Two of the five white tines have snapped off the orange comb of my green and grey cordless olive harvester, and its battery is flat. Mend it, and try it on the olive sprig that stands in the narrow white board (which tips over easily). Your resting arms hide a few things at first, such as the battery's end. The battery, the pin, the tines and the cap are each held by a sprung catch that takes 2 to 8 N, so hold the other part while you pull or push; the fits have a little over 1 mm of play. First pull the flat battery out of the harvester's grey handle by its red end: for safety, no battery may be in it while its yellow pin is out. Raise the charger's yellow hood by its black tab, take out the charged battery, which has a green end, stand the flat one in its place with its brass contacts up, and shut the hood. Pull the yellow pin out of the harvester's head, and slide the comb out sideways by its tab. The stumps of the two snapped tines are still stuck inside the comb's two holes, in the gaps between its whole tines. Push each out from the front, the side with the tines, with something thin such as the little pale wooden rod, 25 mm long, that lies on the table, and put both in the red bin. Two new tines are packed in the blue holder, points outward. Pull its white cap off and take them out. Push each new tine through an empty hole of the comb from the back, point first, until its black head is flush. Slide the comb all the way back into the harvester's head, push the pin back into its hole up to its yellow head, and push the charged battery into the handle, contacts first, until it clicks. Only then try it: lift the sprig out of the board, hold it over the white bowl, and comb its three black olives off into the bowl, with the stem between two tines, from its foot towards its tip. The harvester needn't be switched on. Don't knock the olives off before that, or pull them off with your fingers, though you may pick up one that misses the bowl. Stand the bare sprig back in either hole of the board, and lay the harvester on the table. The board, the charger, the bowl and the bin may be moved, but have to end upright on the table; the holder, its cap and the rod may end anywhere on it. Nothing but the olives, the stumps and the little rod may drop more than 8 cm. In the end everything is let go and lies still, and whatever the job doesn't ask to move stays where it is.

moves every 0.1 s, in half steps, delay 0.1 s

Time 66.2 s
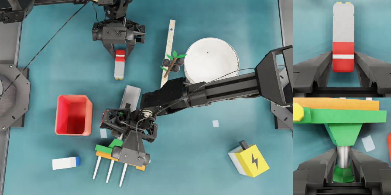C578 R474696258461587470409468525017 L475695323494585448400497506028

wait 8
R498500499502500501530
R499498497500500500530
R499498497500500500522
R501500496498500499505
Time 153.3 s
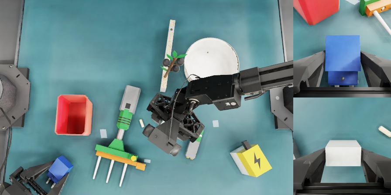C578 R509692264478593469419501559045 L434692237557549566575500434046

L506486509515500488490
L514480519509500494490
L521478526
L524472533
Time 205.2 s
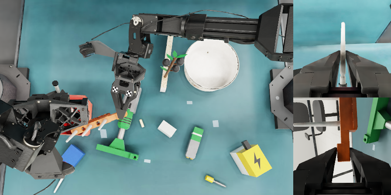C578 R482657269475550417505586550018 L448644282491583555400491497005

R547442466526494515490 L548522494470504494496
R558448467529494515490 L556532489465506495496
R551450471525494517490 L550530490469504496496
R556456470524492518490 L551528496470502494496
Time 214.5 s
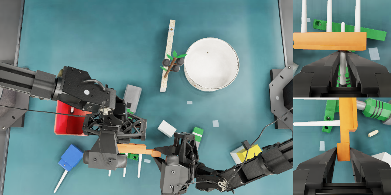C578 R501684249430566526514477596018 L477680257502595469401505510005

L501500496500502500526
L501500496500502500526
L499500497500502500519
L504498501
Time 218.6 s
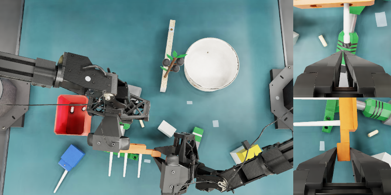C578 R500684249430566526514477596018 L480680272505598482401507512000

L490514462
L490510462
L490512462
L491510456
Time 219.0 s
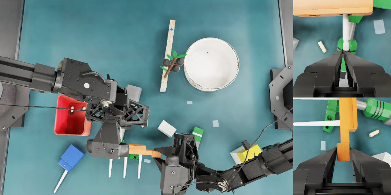C578 R501684248430566525513477596018 L479680268504598483401506511000

R498500506 L491512453
R497500508 L490512450
R497500508 L495512461
R499500504 L495516468
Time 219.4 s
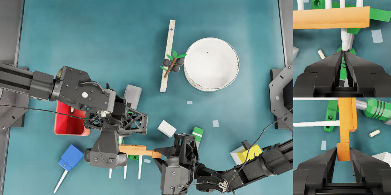C578 R501684249430566526513477596018 L478680263504598483401506512000

L499514473
L497514469
L496514466
L496514463
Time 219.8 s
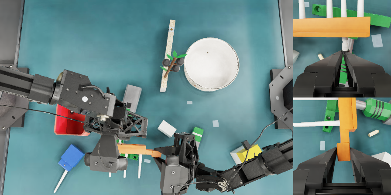C578 R501684249430566526513477596018 L478681261504598483401506511000

L494516462
L496514471
L495512475
L498512484
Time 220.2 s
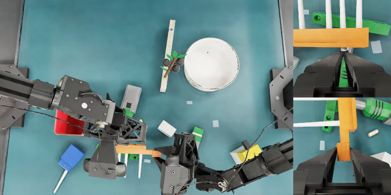C578 R501684249430566526514476596018 L478681258504598483401506512000

L500512486
L498510484
L499508487
L498504492
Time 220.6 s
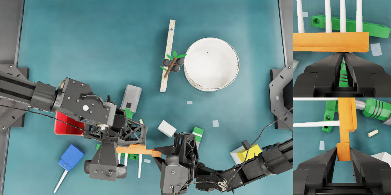C578 R501684249430566526514476596018 L478682257503598483401505512000

L501502496
hold
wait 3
L503488521
L505476542
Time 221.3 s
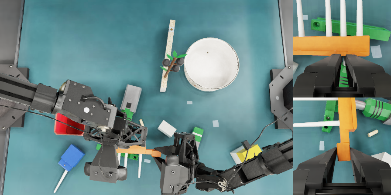C578 R501684249430566526514476596018 L478682257502598483401504512000

L479464541498502496500
L454454532495504489500
L448460520495504489500
L440470500492504494500
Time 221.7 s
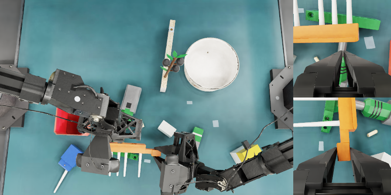C578 R500684249430566526514476596018 L473677261505598480401508515000

L431476485487504498500
L422476476483504500500
L444486484490504500500
L449498475489504505518
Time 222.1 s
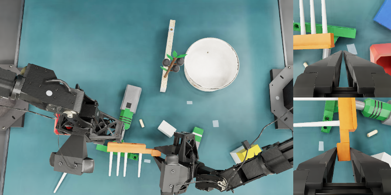C578 R500684249430566526514476596018 L462673257505596472402510516000

L443512464489506509518
L432514451485510512513
L452510468490508508500
L455518467492510509500
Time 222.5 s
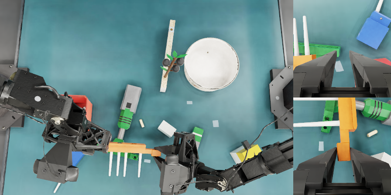C578 R500684249430566526514476596018 L454674249498594465402506520017

L451528465493512510500
L440536452494516513500
L454532469497512512500
L454536471499514512500
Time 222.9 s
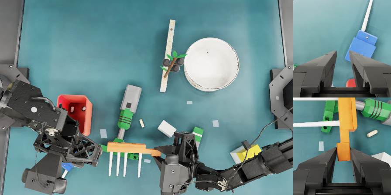C578 R500684249430566526514476596018 L447678241491592462404503528017

L451544472502518511500
L446548469502520511500
L453542473500518510500
L466538482501516506500
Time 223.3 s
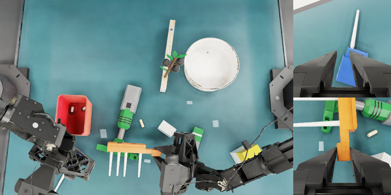C578 R500684249430566526514476596018 L440684234483591463408499539017

L472536491503514502500
L477534494503512502500
L479530498503512502500
L480528501503508502500
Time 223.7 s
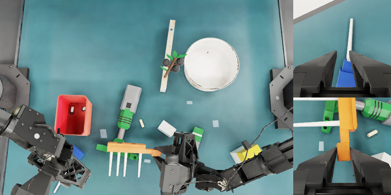C578 R500684249430566526514477596018 L438688232481592464411499545017

L482524502502508501500
L482524502502508501500
L482524502502508504500
L482522505502508504500
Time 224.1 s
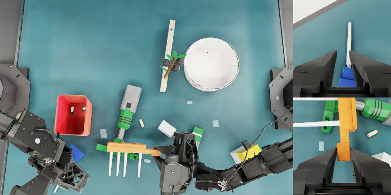C578 R500684249430566526514477596018 L436690230481592465413500549017

L486516507502504504500
L489512509
L489510509
L489510509
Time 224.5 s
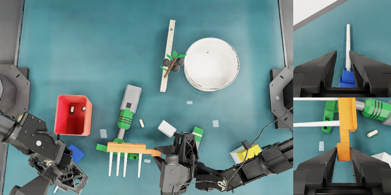C578 R500684249430566526514477596018 L436691230480592465413500550017

L489510509
L491508510
L492508509
L496504507
L498502503
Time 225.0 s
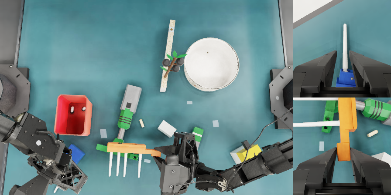C578 R500684249430566526514477596018 L435692230479592466413498550017

hold
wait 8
L499518502
L497536501
L498534499
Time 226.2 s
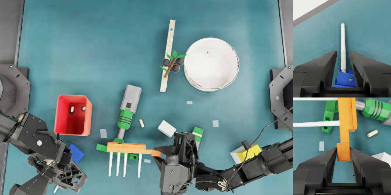C578 R500684249430566526514477596018 L434695231478592467414498551017

L499522497
L498512499
L500508500
L500504500
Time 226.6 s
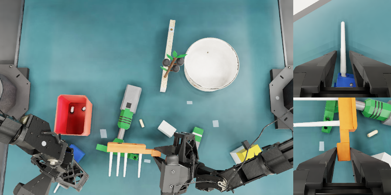C578 R500684249430566526514477596018 L434698231478592467414498551017

hold
hold
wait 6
L497500501500498500483
L499502502500498500483
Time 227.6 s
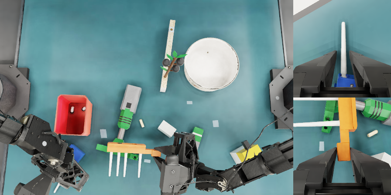C578 R500684249430566526514477596018 L434698231479592466413499550007

L499500502500500500494
hold
hold
hold
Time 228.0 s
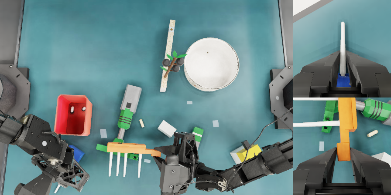C578 R500684249430566526514477596018 L434698231479592466413499550005

L498498499495500504496
L497494498490500508496
L497492498487498513496
L499492497485498514496
L492496487489498509496
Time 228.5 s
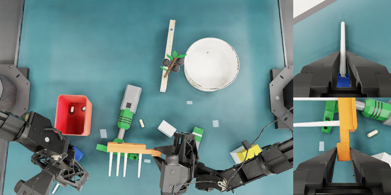C578 R500684249430566526514477596018 L433697230474588460414497550005

L484498474494498506496
L475498469
L471500464
L481498475
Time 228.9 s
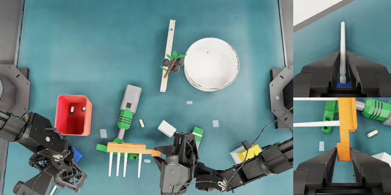C578 R500684249430566526514477596018 L430697227472586458413496550005

L493498486
L500476493
L500456493
L514434507497496493496
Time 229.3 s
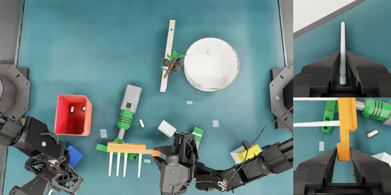C578 R500684249430566526514477596018 L428696226471586459413494549005

L533424520496492488496
L537436520495490487496
L546444531495484489496
L554448539494480491496
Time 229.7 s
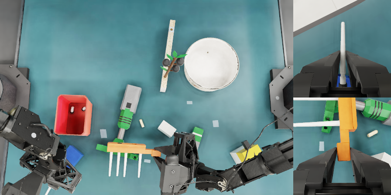C578 R500684249430566526514477596018 L432686230477587456411499545005

L561446546494476491496
L565452546494474491496
L571454545491474492496
L572456544491474492496
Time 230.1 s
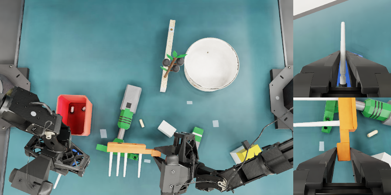C578 R500684249430566526514477596018 L440680239486586452405502532005

L576456544491476489496
L578460545492478487496
L578462545492478487496
L578466548493480486496
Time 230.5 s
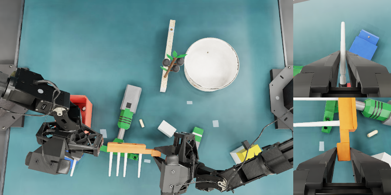C578 R500684249430566526514477596018 L451676248496585448402506518005

L578470553496482485496
L576476551499482487496
L577482554501484488496
L577486557503486488496
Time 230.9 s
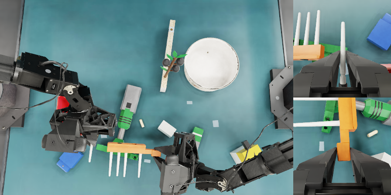C578 R500684249430566526514477596018 L462674257506585447401512508005

L575490558506488487496
L578494555511490488496
L582500553512494489496
L578502548514496490496
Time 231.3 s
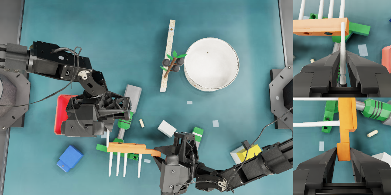C578 R500684249430566526514477596018 L473675266513587452401516504005

L557498534508496491496
L550504522510500492496
L549508514512502493496
L548510511512504493496
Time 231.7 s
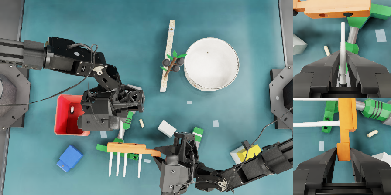C578 R500684249430566526514477596018 L480678271514590458402518505005

L543506507512504493496
L539500502509504494496
L534498499507504493496
L527494499503502495496
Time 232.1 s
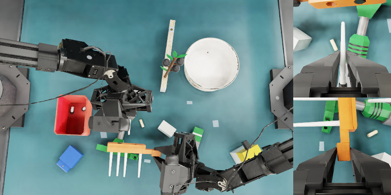C578 R500684249430566526514477596018 L485681273514592463402518509005

L520490492
L516486484
L515488478
L516488477
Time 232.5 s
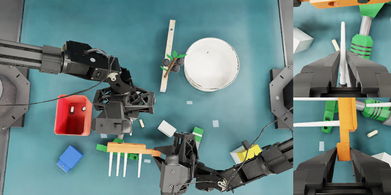C578 R500684249430566526514477596018 L485681271513592464402518510005

L515488486
L516486491
L515486496
L517486497
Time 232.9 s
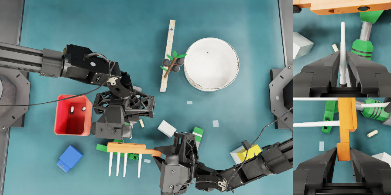C578 R500684249430566526514477596018 L485682270513592464402518510005

L514486497
L515486496
L511488495
L508490496
L504494498
